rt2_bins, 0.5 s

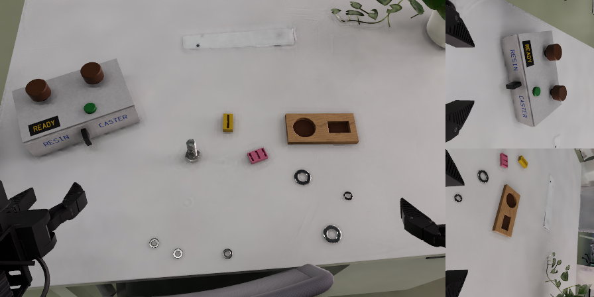R 371 -338 136, 78 22 -59, 29 -96 2, 108. L 431 325 106, 74 2 -67, 4 -100 2, 75. Camera 147 37 767, 47 -4 -88, -8 -100 0

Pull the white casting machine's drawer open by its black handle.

0 128 128 128 128 128 128 0 178 113 118 128 141 156 161
